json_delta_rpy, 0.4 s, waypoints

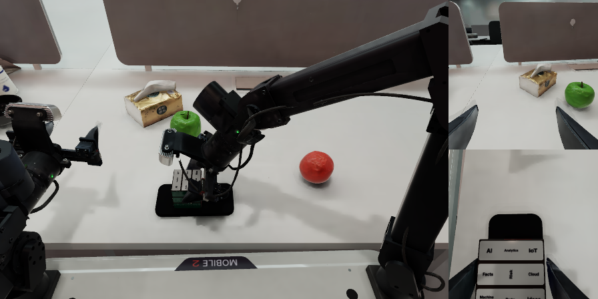R 189 55 53, -1 56 -83, 100 0 -1, 74. L 249 279 152, 99 -11 -4, -11 -99 -2, 88. Camera -199 1 512, 73 -3 -68, -3 -100 2

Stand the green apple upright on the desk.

{"right": {"position": {"x": 5.1, "y": -72.0, "z": 57.7}, "rotation": {"roll": -1.8, "pitch": 0.7, "yaw": -12.9}, "grip": 1.00}, "left": {"position": {"x": 21.8, "y": -33.2, "z": -4.9}, "rotation": {"roll": 2.5, "pitch": 9.7, "yaw": -2.8}}}
